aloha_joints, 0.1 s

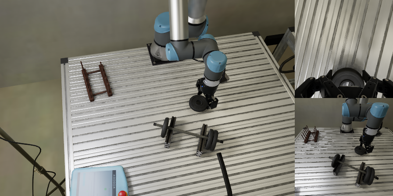R joints 85 -87 139 -142 -89 74, 375 103 22, -1 0 -100, 98 19 -1, 85. Camera 997 -316 1126, -53 12 -84, 22 98 0
[1.486, -1.510, 2.423, -2.483, -1.556, 1.283, 0.97]

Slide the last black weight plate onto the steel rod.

[1.337, -1.677, 2.384, -2.269, -1.412, 1.185, 0.86]
